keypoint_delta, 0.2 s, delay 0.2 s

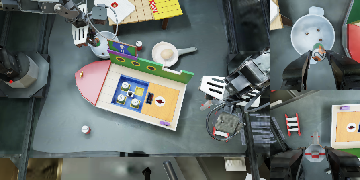R 251 607 159, 0 100 -1, -94 1 33, 38. L -152 710 430, 37 93 3, 6 1 -100, 26. Camera 825, 1 95 30, 100 -1 0

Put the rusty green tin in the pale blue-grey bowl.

R500500500490500504511500497 L525531520493501506495502485
